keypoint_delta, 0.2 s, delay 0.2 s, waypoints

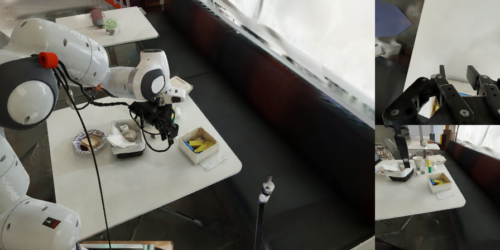R -76 720 649, 10 97 -21, -66 22 72, 41. Camera 904, 0 70 71, 100 0 0

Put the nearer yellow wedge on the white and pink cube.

R555542547504492488527499492
